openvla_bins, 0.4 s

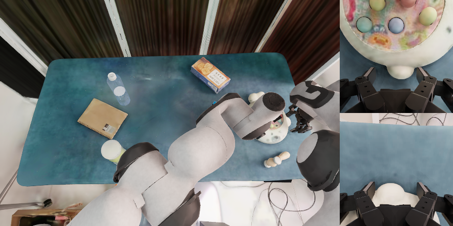R 595 49 899, -8 45 89, 4 89 -45, 72. L 378 70 878, 16 33 93, 45 82 -36, 72. Camera 869, -2 -41 -91

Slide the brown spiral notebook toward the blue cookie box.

129 121 113 127 129 128 215 126 122 113 128 127 128 215
